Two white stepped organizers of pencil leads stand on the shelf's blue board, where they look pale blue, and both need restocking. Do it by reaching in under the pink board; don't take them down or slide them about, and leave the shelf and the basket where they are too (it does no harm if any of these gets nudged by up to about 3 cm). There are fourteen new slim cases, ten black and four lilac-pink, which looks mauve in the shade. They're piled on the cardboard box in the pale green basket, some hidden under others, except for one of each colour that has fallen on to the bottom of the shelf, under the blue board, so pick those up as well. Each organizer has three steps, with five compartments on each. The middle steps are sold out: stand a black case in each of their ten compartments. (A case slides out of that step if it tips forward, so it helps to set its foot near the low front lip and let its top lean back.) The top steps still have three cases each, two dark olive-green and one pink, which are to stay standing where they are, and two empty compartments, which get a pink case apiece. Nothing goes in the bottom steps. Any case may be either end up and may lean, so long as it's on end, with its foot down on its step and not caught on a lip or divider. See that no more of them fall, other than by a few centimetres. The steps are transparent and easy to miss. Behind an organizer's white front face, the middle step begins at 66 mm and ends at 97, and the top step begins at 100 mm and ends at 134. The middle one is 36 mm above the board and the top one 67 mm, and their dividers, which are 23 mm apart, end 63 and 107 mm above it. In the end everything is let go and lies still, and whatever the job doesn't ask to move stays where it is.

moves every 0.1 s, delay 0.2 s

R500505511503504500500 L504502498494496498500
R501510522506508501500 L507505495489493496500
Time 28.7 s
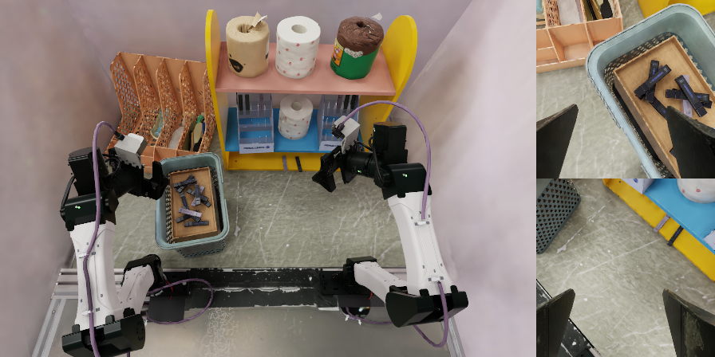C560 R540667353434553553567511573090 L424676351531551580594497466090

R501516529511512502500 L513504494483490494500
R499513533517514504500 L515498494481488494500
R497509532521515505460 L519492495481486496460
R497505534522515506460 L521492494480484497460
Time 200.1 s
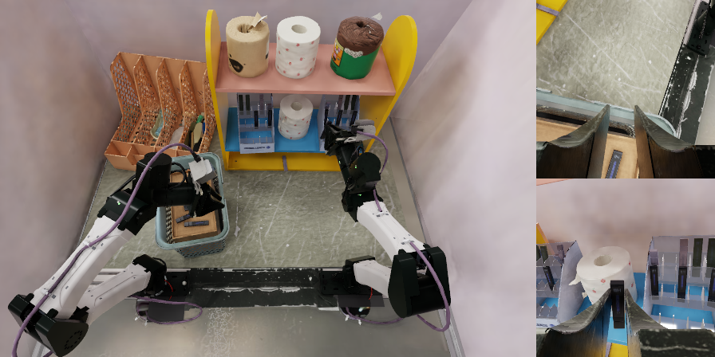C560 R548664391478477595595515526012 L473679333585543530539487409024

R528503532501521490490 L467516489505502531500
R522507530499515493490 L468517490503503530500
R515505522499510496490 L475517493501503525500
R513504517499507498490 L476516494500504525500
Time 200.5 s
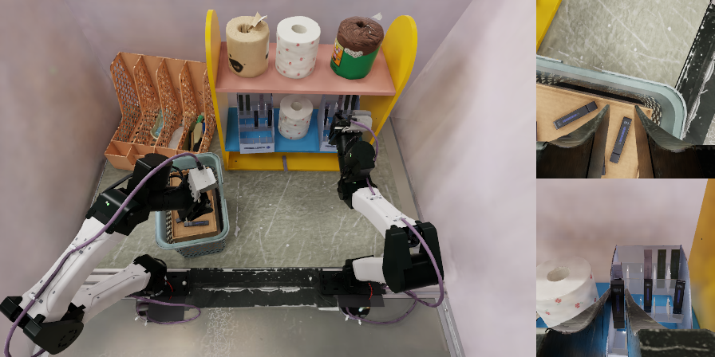C560 R555667402493479598600505508012 L465680329573560534540503408024

R510502514500506498490 L477515494499505526500
R509499511501505499490 L482511495499505521500
R508498507501504499490 L481510495499506522500
R508495502502504499490 L481511495499507522500
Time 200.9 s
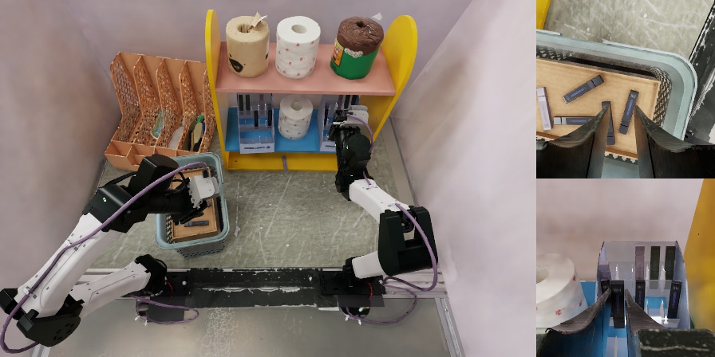C560 R557671408497483598600502503012 L460681327560573533535513407024

R507492500503504499490 L483508495499507520500
R506491500503503499490 L484508495499507518500
R506492500502503500490 L484508496498506517500
R505493500502503500490 L485507495498507517500
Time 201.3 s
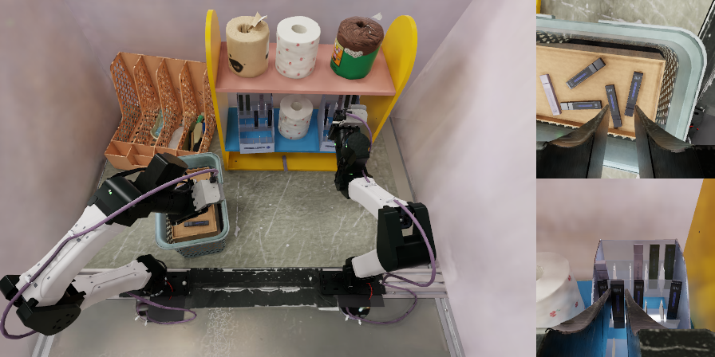C560 R557672409498484599600502503012 L457682326549582530529518406024

R504494500502503500490 L488506496498506515500
R503497499 L489507495498506514500
R501498499 L490507495498506512500
L492506496498505510500
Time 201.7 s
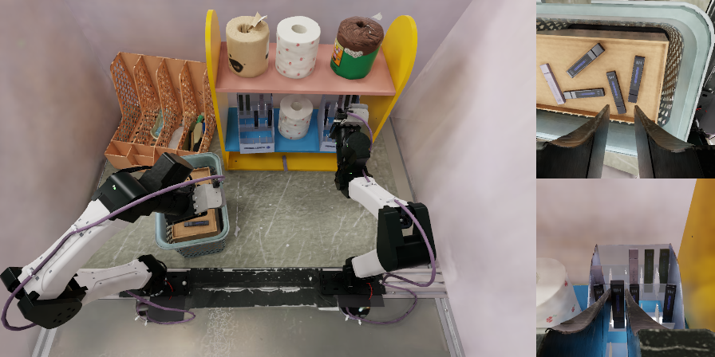C560 R558670409500482598600502500012 L453683325539588528521521405024

L495505497498504507500
L497505498498503505500
L498504498498502504500
L498504499498502504500
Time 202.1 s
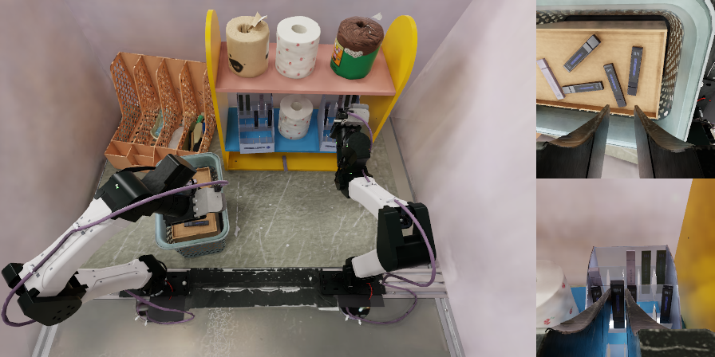C560 R559670409501481598600501499012 L452684324535590526517521404024

L499504499498502504500
L499503499499502502500
hold
hold
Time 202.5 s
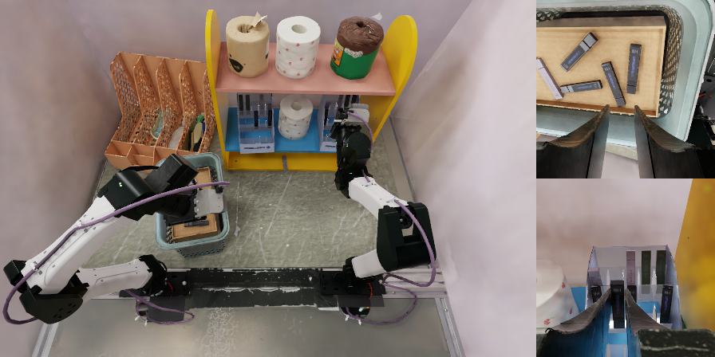C560 R559670409501481598600501499012 L451685324532592524515520403024

hold
R498501508 L499509499497499503500
R497501516 L499518499493499506500
R496502523499499500490 L499529499489499511500
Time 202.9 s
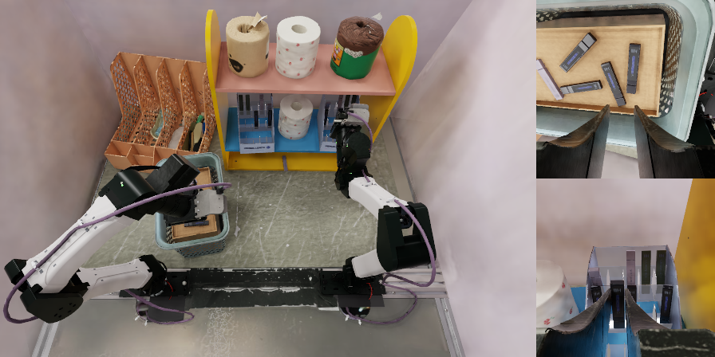C560 R559670409501481598600501499012 L451685324532592524514520403024

R495505526 L500539499485500515500
R495510521497499499490 L499541498484500516500
R495512516497499499490 L498538497485500515500
R496517511496499499490 L497529496488499512500
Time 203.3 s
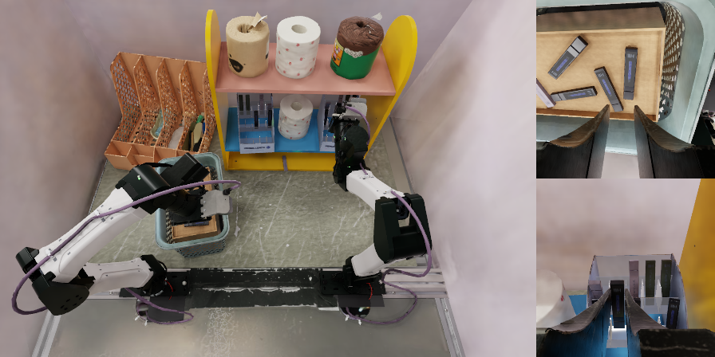C560 R558669415501481598600501499012 L452691325523596515512513402024

R497520508495499499490 L496524496490499509500
R498522506494499499490 L497517496493499507500
R498521504495499499490 L497513497495499505500
R497522503494499499490 L498510497496499504500
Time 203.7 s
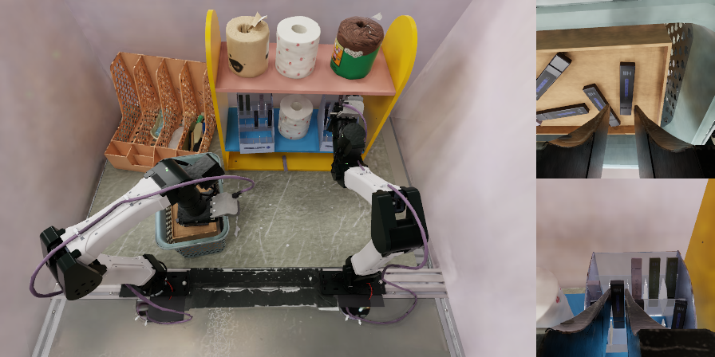C560 R557672418501483599600501499012 L452699325513599505511503401024

R497521502495499499490 L498508497497499503500
R498522501494499499490 L498508497497499503500
R499524501494499499490 L498507497497499502500
R499527500493499499490 L498507497497499502500
